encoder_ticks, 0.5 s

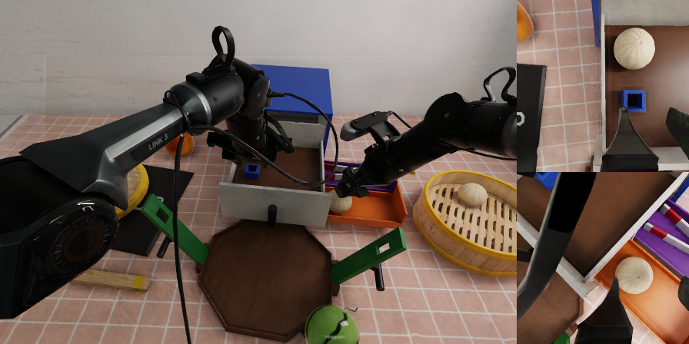R joints 11 107 -76 24 40 -38, 432 -155 103, 36 34 -87, 58 -81 -7, 62. L joints -33 125 -117 10 63 -28, 468 36 131, 41 -7 -91, -15 -99 1, 43. Camera 15 33 510, 74 -1 -67, -1 -100 1
2177,3261,1179,2324,2509,1611,62,1674,3474,718,2166,2761,1735,43

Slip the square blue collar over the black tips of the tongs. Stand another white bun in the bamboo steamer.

2177,3261,1178,2324,2509,1611,63,1674,3469,721,2183,2753,1728,42
